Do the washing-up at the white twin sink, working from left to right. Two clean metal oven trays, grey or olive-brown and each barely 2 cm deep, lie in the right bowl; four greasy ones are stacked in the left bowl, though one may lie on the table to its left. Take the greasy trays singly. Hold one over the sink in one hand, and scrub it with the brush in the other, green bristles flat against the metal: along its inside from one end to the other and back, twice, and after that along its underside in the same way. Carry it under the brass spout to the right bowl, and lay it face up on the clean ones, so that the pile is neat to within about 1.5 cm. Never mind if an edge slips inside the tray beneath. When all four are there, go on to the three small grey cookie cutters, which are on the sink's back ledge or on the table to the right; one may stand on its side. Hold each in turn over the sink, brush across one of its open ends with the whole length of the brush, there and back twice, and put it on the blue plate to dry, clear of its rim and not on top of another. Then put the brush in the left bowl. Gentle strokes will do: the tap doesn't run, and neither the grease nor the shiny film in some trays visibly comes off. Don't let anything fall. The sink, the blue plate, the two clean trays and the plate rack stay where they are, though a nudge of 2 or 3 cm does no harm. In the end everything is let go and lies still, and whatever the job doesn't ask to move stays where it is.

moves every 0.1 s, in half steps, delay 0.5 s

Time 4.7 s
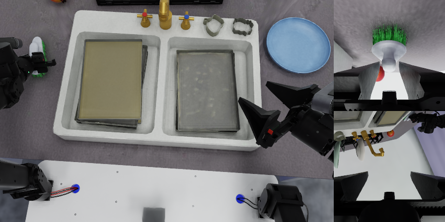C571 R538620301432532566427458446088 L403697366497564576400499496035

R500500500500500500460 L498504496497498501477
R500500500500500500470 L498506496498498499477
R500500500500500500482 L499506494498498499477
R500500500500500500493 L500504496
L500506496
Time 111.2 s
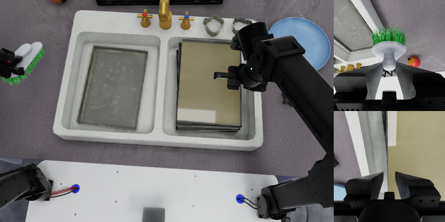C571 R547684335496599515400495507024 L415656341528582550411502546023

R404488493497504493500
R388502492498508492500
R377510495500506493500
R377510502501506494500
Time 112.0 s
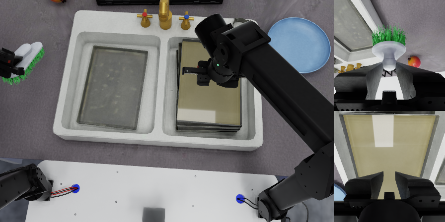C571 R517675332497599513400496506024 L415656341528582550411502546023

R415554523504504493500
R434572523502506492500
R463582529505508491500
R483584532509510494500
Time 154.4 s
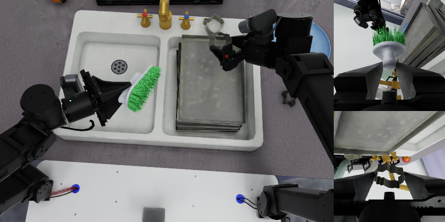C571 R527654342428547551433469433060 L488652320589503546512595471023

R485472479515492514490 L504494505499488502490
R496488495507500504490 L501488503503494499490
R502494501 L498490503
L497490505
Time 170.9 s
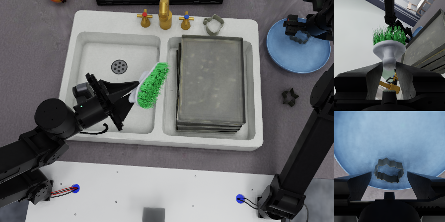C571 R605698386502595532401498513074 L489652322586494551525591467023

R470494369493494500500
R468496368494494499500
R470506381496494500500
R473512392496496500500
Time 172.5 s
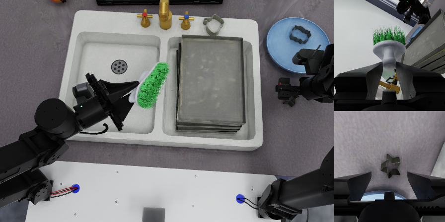C571 R591698333498598521400497506074 L489652322586494551525591467023

R502498497
R502498497
hold
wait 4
R500504500500500500495
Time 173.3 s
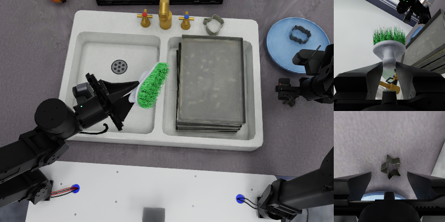C571 R591698333499598521400498506074 L489652322586494551525591467023

R501508503501500498495
R500514504
R500520507
R500526507
R499526509
R501518510
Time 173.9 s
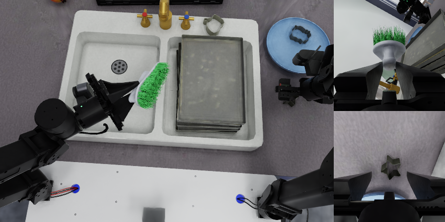C571 R591699332499598521400498507070 L489652322586494551525591467023

R501512510
R500506504
R498502499
hold
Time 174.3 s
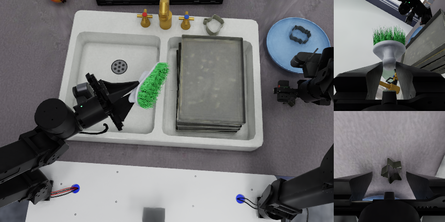C571 R591703333500598521400498507069 L489652322586494551525591467023

hold
hold
hold
R499498502500498500460
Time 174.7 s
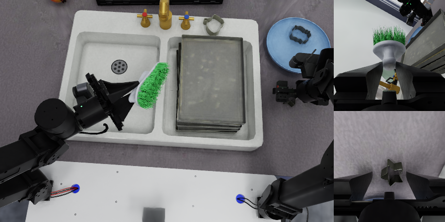C571 R591704333500598521400498507069 L489652322586494551525591467023

R499496502500498500460
R499496502500500500460
R499496502500500500461
R499498502500498500461
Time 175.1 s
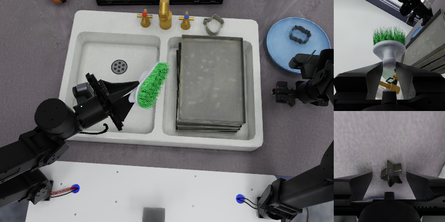C571 R591704333500598521400498507069 L489652322586494551525591467023

R500498500500500500461
R497490501502498501490
R493482500
R479458499506492506490
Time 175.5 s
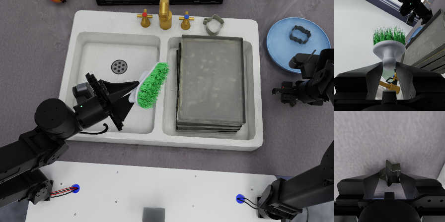C571 R591704333500598521400498507040 L489652322586494551525591467023

R465438500510488511490
R442416499517480518490
R423408495521474523490
R404402495527468528490
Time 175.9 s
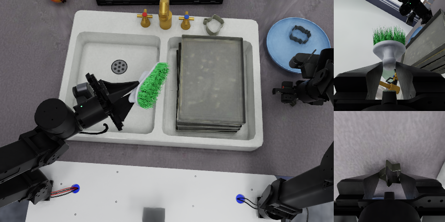C571 R591702333500598522400498507040 L489652322586494551525591467023

R394402493531464530490
R387400494533462534490
R387398494534462533490
R382404493536460534490
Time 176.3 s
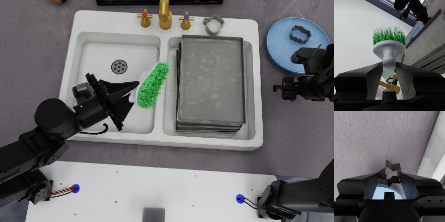C571 R583687332490594531401490497040 L489652322586494551525591467023

R379410494537460535490
R372424494541456540490 L504498498499498502490
R368434494543456541490 L506496494
R360442494547454543490 L515490491498492503490
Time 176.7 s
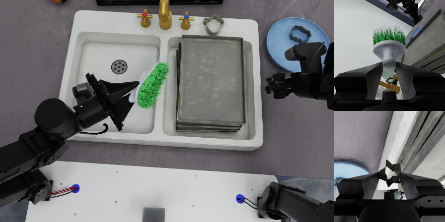C571 R563668330464582545407475472040 L489652322586494551525591467023

R357444497550454545490 L522484488497490505490
R371448496545456542490 L526486488498486508490
R387448494542460538490 L524492491496484510490
R419458495532472529490 L517496496498486508490
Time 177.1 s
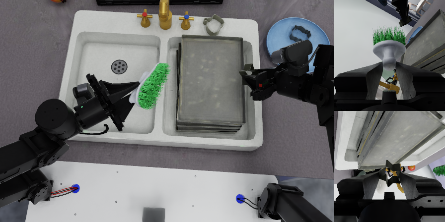C571 R541654326436559549426467442040 L489652321586495551525591467023

R444466496522480521490 L510500499499488509490
R476478501513492510490 L506498499501494503490
R493490503508498502490 L502494497499500497490
R501496503 L501492498
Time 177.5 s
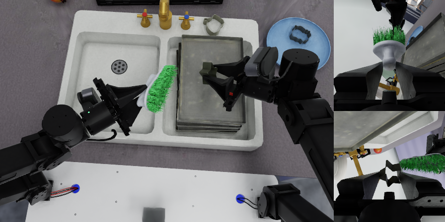C571 R519648323412528538454471416040 L495649318583499556524591467023

L500496500
hold
hold
hold
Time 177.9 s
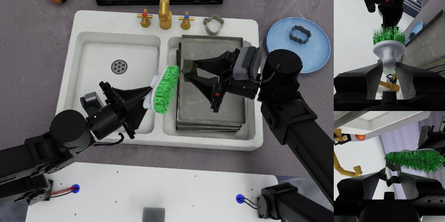C571 R513645322407517534463475411040 L496648318580500560523592468023

hold
hold
hold
L504496498
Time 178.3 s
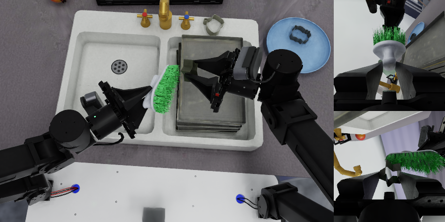C571 R513644322407517534463475411040 L496648318580500560524592468023

L509494496
L512494496
L513494498
L510492499
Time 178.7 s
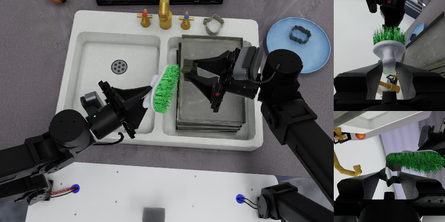C571 R513644322407517534463476410040 L496648317581500559524592468023

L511490497
L511490497
L514492497
L516490493
R498502496 L518488490
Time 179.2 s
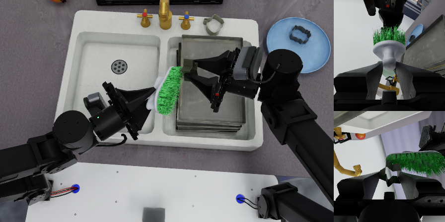C571 R513644322407517534463476410040 L498647316581500559524592467023

R496500495 L500500500500500500490
R496502495 L500500500500500500490
R496502495
hold
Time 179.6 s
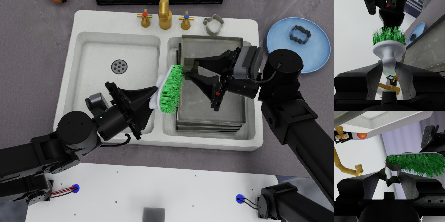C571 R513644323408517535461477411040 L499647317579501562524592468023

L504498498
L504494505503508495490
L507490511506516490490
L522498541507522488490
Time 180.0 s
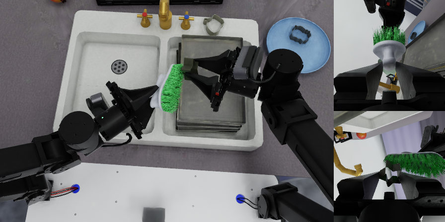C571 R513644323408517535462477411040 L499647318578501563524592468023

L534510568507526488490
L546512585507528488490
L551506590509530485490
L549500577510526487490
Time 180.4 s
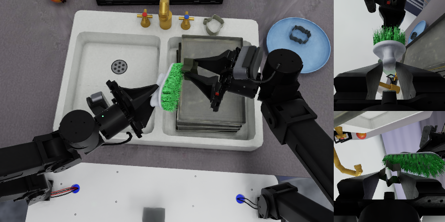C571 R513644323408517535462477410040 L499647320579499561525592468023

L545498560512524488490
L529500529508514495490
L513504506504504500490
L490496470500496504490
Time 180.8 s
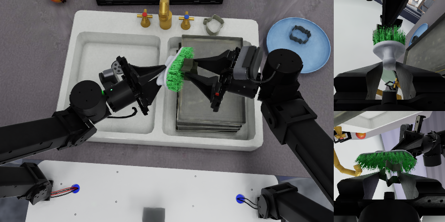C571 R513644323408517534462477410040 L506653338586494551526591466023

L476490443499490506490
L463482411499486509490
R504500505 L460478393498484511490
R504500505 L464474391496486510490
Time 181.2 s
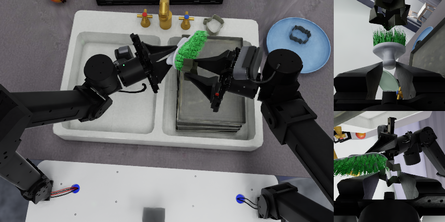C571 R513644323408517534463477410040 L511654346589490544527591467023

R502502504 L469476394495486509490
R502502504 L483480417497492505490
R501500506 L493484439
R501500506 L505492480500506500490
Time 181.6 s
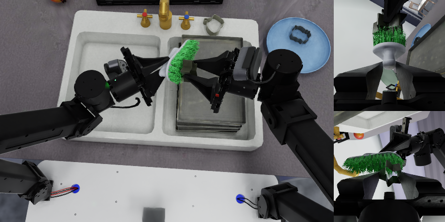C571 R512644322407517533464476410040 L504651333584495554526591468023

R502500504 L515498509502512497490
L529508548504520493490
L538512572506524490490
R497498498 L546510585508528486490
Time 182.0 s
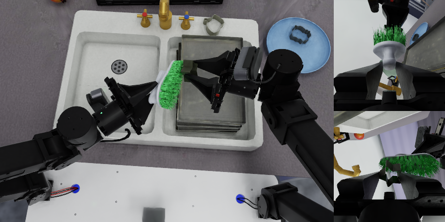C571 R513644322407517533464476410040 L498646318579498562526591469023

R497498498 L552508588511530486490
R498498496 L550502575512528488490
R498496496 L546498559511524490490
R498496496 L528498527508514495490
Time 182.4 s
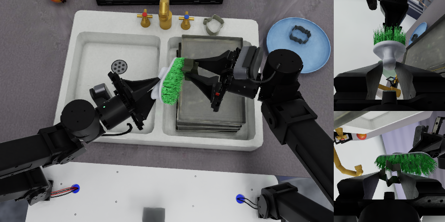C571 R513645323408517535462476411040 L502650328582498557525591467023

R498498496 L513502506503506499490
R498498496 L491496469501496503490
R498498496 L476492443500492507490
L463482411499486509490
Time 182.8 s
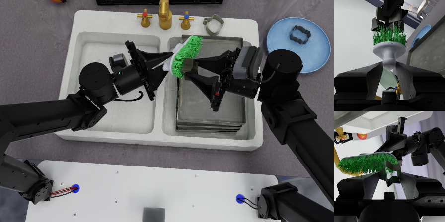C571 R513645323408517535461476411040 L510654345588491546527591467023

L459476395498484511490
L464474391496484510490
L469476394495486509490
L482484419496492507490
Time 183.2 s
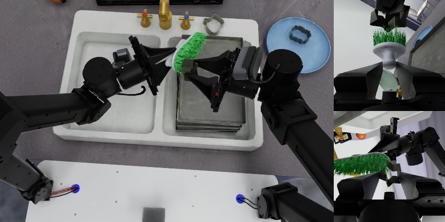C571 R512644322407517534463476410040 L509653342587492548526591467023

R502500504 L492488441497496505490
L493498472500502504490
L491506492502508501490
L479516508503512499490
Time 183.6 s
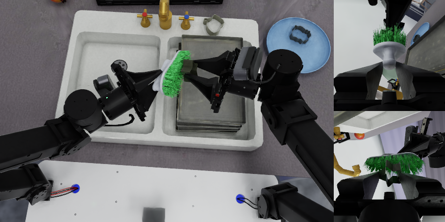C571 R512644322407517533463476410040 L499647322580498561526591469023

R499496497 L466518517504512498490
R499496497 L462514519504514493490
L463514517504516490490
L474508508502516492490
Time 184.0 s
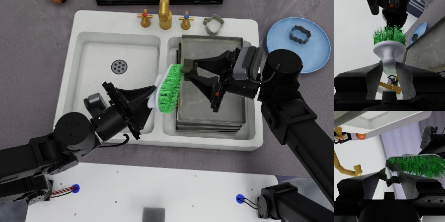C571 R513645323408517535462476411040 L498647317580499560525591468023

L485502502501512494490
L493500500502506497490
L495504504502500501490
L498504503
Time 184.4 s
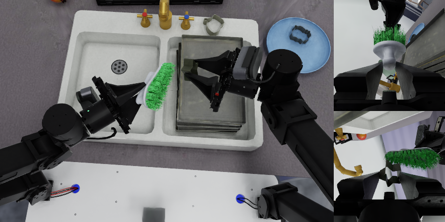C571 R513645323408517534462476411040 L490651322583496555526591467023

hold
hold
hold
R510506506496508500490
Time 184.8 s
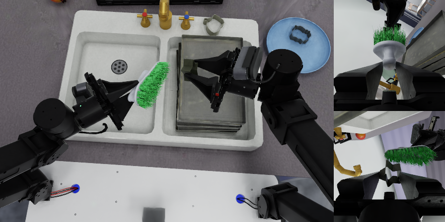C571 R513644322408517534463476410040 L488651322586493551527590467023

R519510514489514498490
R543522529476530497490
R560532539466544498490
R581540552457558497490
R593548559449566495490
R599552561447570495490
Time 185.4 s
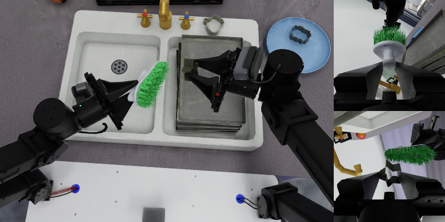C571 R514644323409518537460475412040 L488651322586494551526591467023

R600552559447570495490
R603554558445570497490
R604552557447570495490
R602552556447572495490
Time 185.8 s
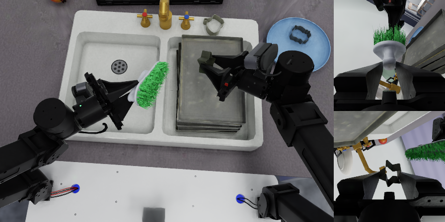C571 R526649333425531558434459437040 L488651322586494551526591467023

R603554554447572495490
R605558550448572494490
R607560547448572494490
R606564546448572494490
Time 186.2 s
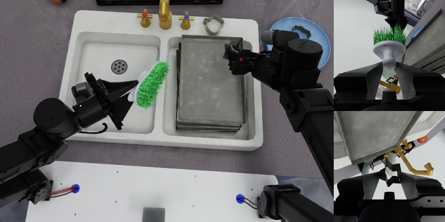C571 R543657348454555570416448486040 L488651322586494551526591467023

R605568543448572494490
R604574540446574493490
R605574536446574493490
R594578527450566493490
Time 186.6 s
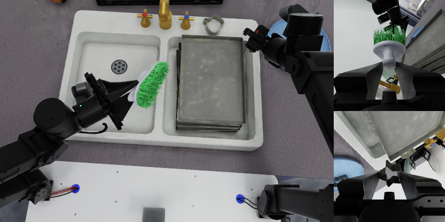C571 R561666362486578562419455538040 L488651322586494551526591467023

R584582516453560492490
R560584506464544494490
R543586496471532494490
R528572493483518494490
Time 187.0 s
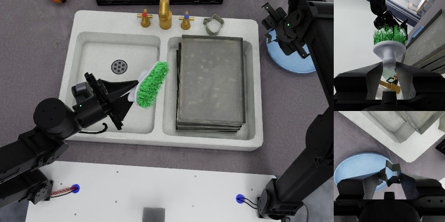C571 R581679377510593535445476580040 L488651322586494551526591467023

R519562493491510492490
R515540495498506492490
R515528498500506493490
R510514495496504495490
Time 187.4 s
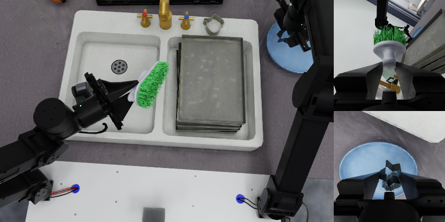C571 R595696382518598509471496595040 L488651322586494551526591467023

R504506490495500497490
R503506488492500498490
R503508488492500498490
R504508490495500497490
